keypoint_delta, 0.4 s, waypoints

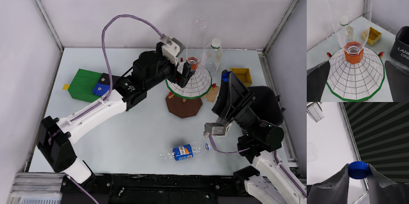R 199 504 379, -67 -64 38, 27 -69 -67, 29. L 100 625 532, 74 9 67, 67 1 -74, 86. Camera 983, -1 86 51, 100 1 0

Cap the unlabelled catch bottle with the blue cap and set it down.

R499501501507481481491521520 L502481503503479501495480506
